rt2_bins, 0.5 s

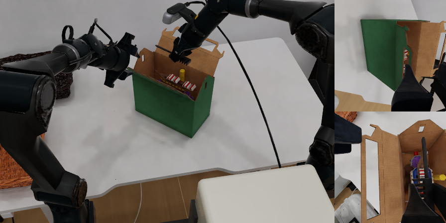R 363 -19 298, 20 45 -87, 73 -66 -18, 23. L 342 115 303, 50 -45 -74, 53 -51 68, 42. Camera -399 157 989, 63 -12 -77, -19 -98 0

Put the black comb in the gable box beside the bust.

0 128 135 101 127 140 126 255 128 128 128 129 128 127 145
